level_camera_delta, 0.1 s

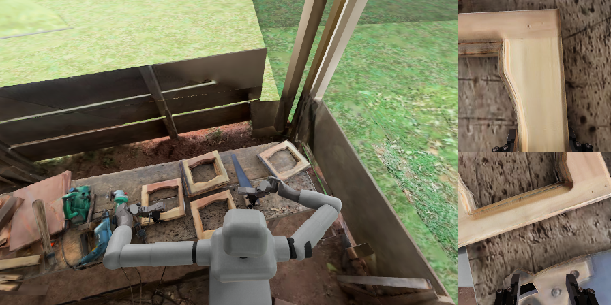R 100 1258 455, -42 91 -4, 0 5 100, 54. L -473 1319 380, 46 88 10, 21 0 -98, 56. Camera 1337, -2 83 56, 100 2 0

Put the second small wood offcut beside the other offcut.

R566499489501509498494 L500500500500500500459
